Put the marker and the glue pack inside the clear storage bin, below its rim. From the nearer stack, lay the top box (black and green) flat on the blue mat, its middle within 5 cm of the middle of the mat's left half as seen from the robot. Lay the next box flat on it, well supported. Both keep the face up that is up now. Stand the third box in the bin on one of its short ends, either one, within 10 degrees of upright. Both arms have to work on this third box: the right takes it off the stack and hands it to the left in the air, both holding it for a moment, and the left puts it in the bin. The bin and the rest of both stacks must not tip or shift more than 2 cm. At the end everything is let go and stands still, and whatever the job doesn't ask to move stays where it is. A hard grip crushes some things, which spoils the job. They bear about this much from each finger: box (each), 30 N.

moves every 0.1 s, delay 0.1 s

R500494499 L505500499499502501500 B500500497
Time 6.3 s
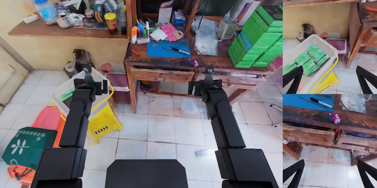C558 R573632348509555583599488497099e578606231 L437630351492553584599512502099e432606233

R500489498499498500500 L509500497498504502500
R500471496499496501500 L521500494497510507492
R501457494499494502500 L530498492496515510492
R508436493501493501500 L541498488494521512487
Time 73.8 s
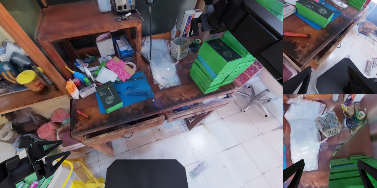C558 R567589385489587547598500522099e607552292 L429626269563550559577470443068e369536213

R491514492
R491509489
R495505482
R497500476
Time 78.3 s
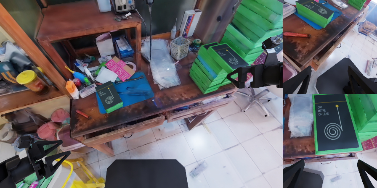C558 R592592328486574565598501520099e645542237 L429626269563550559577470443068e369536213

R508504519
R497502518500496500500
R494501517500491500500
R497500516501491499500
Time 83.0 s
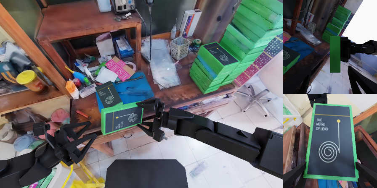C558 R494609295403510524506419559079e610585257 L461600279579503561555454430068e375554209

R502498505 L503497501
R502498504 L503497501
R503498504 L503497501
R503498505 L503497501
R503498504 L502497501
R503499504 L501498500
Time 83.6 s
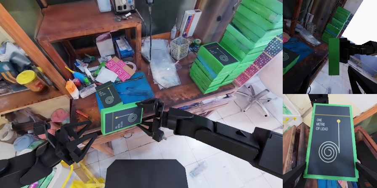C558 R494609296403510524506419558079e610585257 L462599279579502561555454430068e375555209

R502500503
R502500503
R502500502
R502500502
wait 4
L504500502
L507500504
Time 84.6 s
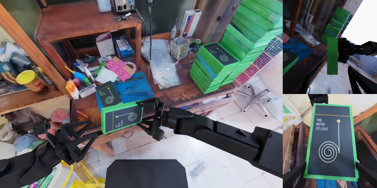C558 R494609296404510524506418557079e610585257 L462599279580502561555454430068e376556209

L515498510501499499495
L521497513502499500495
L522495513502499499492
L519495510502500499492
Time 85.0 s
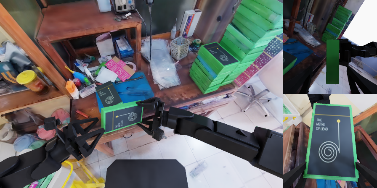C558 R494609296404510525506418557079e610585257 L468599283579503562556454431063e378561209

L512498507501500500492
L508499505501500500492
L504499502501500500492
L502499502501500500492
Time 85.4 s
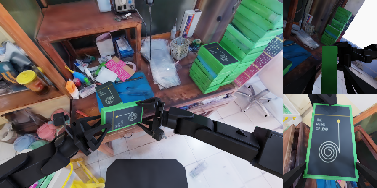C558 R494609296404510525506418557079e610585257 L473599286579502562555454431050e381566210

L501500501501501501492
L501500502501501501492
L501500501501500501492
L500501501500500501492
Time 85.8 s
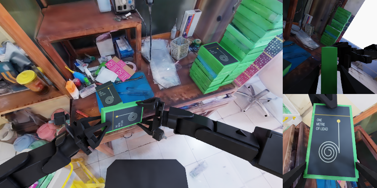C558 R494609296404510525506418557079e610585257 L473598286579501562555454430037e381567210

L500500500500500500492
L500500500500500500492
L500500500500500500492
L500500500500500500494
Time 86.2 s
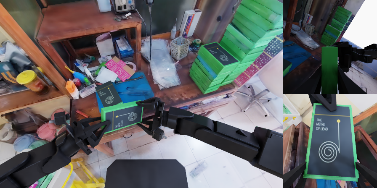C558 R494609296404510525506418557079e610585257 L473598286579502562555454430026e381567210

L500500500500500500495
L500500500500500500495
L500500500500500500495
L500500500500500500506
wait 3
R500499500500500500522
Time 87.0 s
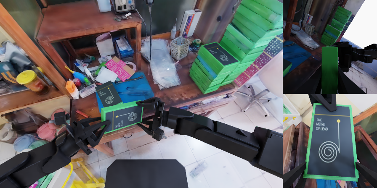C558 R494609296404510525506418557079e610585257 L473598286579502562555454430025e381567210

R501500500500500500522
R504499498500500500514
R508499497
R520498494 L497501498500498501500
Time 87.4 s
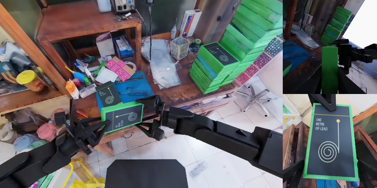C558 R494609297404509525507418557099e611584257 L473598286579502562555454430025e381567210

R530498492 L493502495499495502500
R534496489 L485503486498490504500
R532496485 L479505476496486506500
R525496485 L469507466494480508500
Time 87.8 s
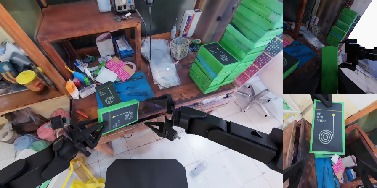C558 R505608296404510526506417555099e618579254 L469600284570506571565456438025e381564205

R521496488 L462505463494476510500
R513496490 L460507458492475510500
R509497492 L460505459493474509500
R503498493 L459506460493472508500e522480442
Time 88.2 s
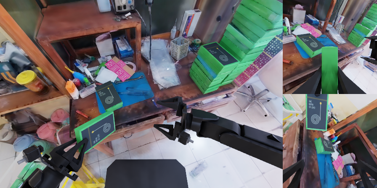C558 R513608294404511526506417556099e624575251 L452605271538521590589464471025e382554187

R501498494 L458508460492472508500e529483441
R500498493 L454509460491471509500
R500498493 L453508461491471509500
R500498493 L452509459490471507500
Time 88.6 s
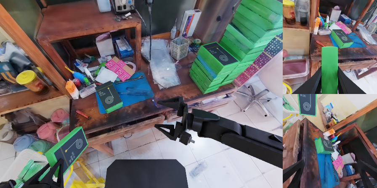C558 R513608294404510525506417556099e625574250 L433609255496534594596476513025e393548166

R501499494 L449511458490471506500
R501499496 L446511457489472506500
R501499498 L444513456488473505500e531487471
L443513456487475502500e527485476
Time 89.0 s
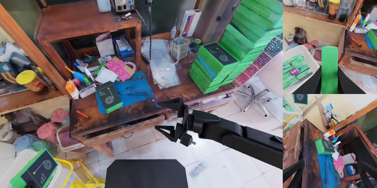C558 R513607293404510525506418557099e625574250 L414613240457545578583487554025e405544153

L439515454487475500500
L438514456486479499500
L438515457486481496500
L437516457486482493500e501488496
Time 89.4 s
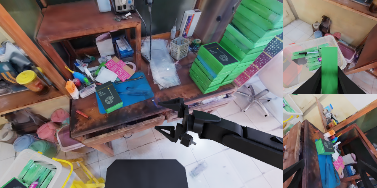C558 R513607292404510525506418557099e625574250 L392621223439561550560494580025e412540147

L435518458486482492500e498493500
L439521463488483492500
L446527467489486490500
L456529482493491490500
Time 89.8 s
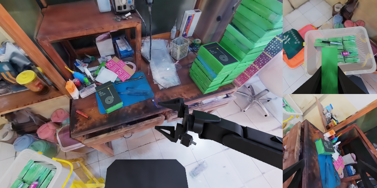C558 R513607292404510525506418557099e625574250 L373631206443579522538501592025e411537147

L463529486495493491500e486514514
L476528488497495491500e492515510
L480524491499496494500
L487516494499498496500
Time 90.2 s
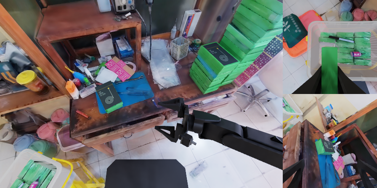C558 R513607292404510525506418557099e625574250 L364643202455588515531500595025e406542151

L490510498499499498500
L495505500
L495502500
L495499501
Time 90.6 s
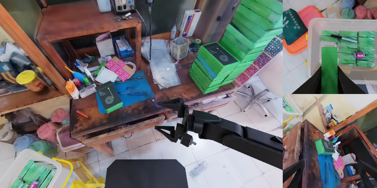C558 R513607292404510525506418557099e625574250 L362646201458590514529499596025e405544153

L495499502
L496499502
L496499502
L497499501
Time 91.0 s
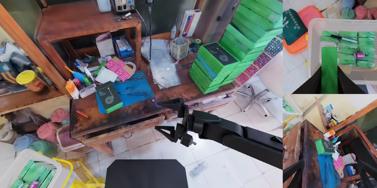C558 R513607292404510525506418557099e625574250 L361646201458590514529499596025e404544153

hold
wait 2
L499506499
L498512498
L498528497
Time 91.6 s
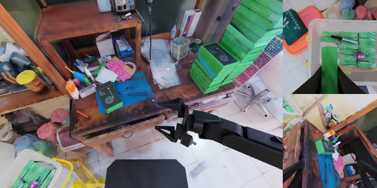C558 R513607292404510525506418557099e625574250 L361648201458590514529499596025e404545154

L498540496
L498554495
L499562493
L500560491498498500500e510548524
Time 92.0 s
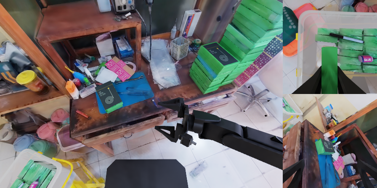C558 R513607292404510525506418557099e625574250 L360664203458589516531497595025e404556160

L502555487497497500500e512543523
L505546484497496499500
L504538486497498500500
L502527490
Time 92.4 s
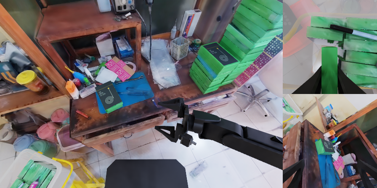C558 R513607292404510525506418557099e625574250 L359683202458589515530498595025e406572170

L504524491
L506518492
L506515493
L506510494
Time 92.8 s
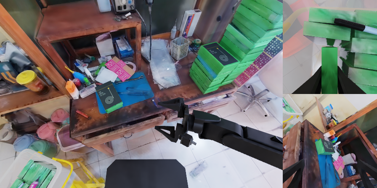C558 R513607292404510525506418557099e625574250 L358690201457589514529499596025e406577175

L506506496
L507504497
L507503498
L507503498
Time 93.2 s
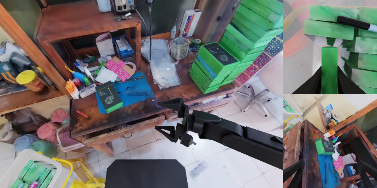C558 R513607292404510525506418557099e625574250 L358691201457589514529499596025e406578176

L507503498
L506503499
L504501499
L503501500
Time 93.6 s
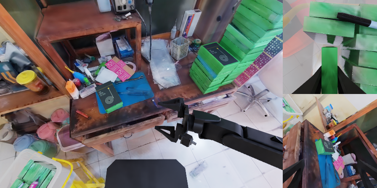C558 R513607292404510525506418557099e625574250 L359692200457589513529499596025e407578176

L503501499
L502501498
L502501498
L502501498
L502501499
L502501499
L502501499
L502501499
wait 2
L501500499500500499514
L501500499500500499509
L499499500500500500515
L493495503500500501509
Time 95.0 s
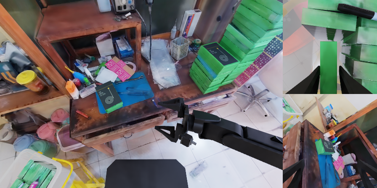C558 R513607292404510525506418557099e625574250 L362693200458590513529499596036e408579176

L492490503500500502506
L494487504
L496475502
L494465499
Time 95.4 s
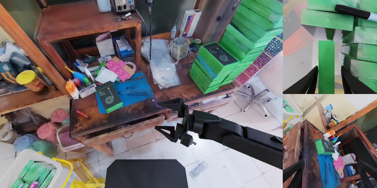C558 R513607292404510525506418557099e625574250 L362691200458590512528501596043e408577174

L495453501502501500510
L496447507503502500510
L498449510503503501520
L500455511502502501516
